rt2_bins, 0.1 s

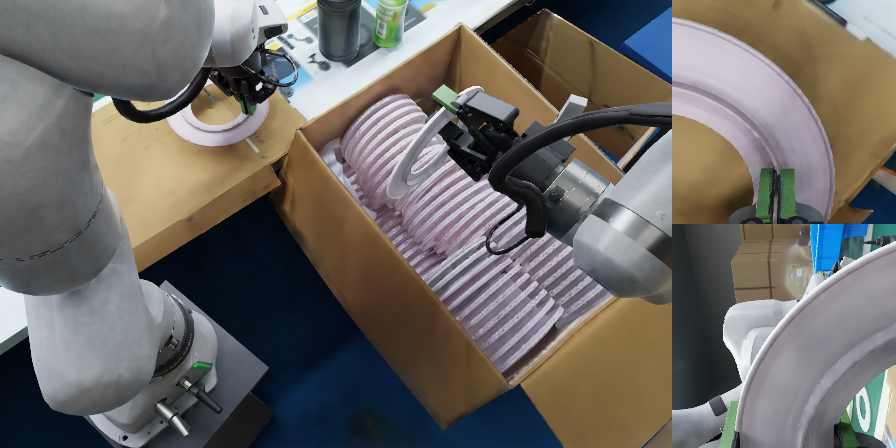R 447 148 315, 9 100 1, 0 1 -100, 49. L 410 500 76, -2 -1 -100, 36 -93 1, 7. Camera 35 -7 863, 33 26 -91, 62 -78 0

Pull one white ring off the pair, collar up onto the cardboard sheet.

0 128 128 128 128 128 128 228 128 128 126 129 128 128 254
